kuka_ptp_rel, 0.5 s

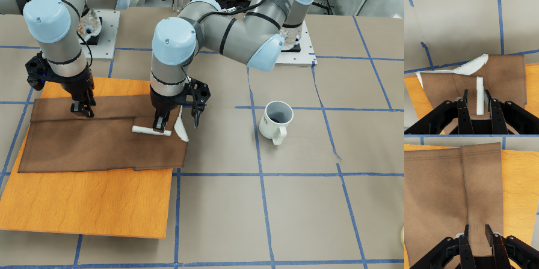R joints 89 -92 129 -128 -90 88, 402 -249 109, -1 -1 -100, -100 0 1, 36. L joints -118 -111 -101 -55 83 -108, 450 -51 118, -2 -13 -99, 99 -17 0, 36. Camera 869 5 799, -49 7 -87, 2 100 7

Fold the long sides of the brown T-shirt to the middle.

R: PTP_REL {A1 0.14, A2 -6.74, A3 -8.28, A4 15.09, A5 0.02, A6 0.14}
R: GRIP(43.1)
L: PTP_REL {A1 0.09, A2 5.12, A3 6.65, A4 -11.61, A5 -0.10, A6 0.08}
L: GRIP(42.9)
